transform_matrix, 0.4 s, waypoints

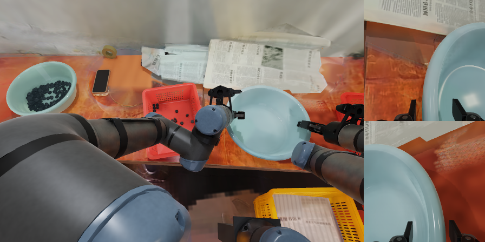R 407 -456 89, 57 18 -80, -14 -94 -31, 48. L 448 -160 92, 50 -33 -80, -14 -94 31, 48. Camera 73 -13 761, 45 5 -89, 5 -100 -3
right matrix: 0.808 -0.142 0.572 0.407 -0.292 -0.939 0.180 -0.456 0.512 -0.312 -0.800 0.089; gripper: 0.048
left matrix: 0.853 -0.137 0.503 0.448 0.045 -0.942 -0.332 -0.160 0.519 0.306 -0.798 0.092; gripper: 0.048

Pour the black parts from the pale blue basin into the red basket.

right matrix: 0.807 -0.141 0.574 0.400 -0.292 -0.940 0.179 -0.458 0.514 -0.312 -0.799 0.103
left matrix: 0.853 -0.138 0.503 0.436 0.044 -0.941 -0.334 -0.149 0.519 0.308 -0.797 0.137
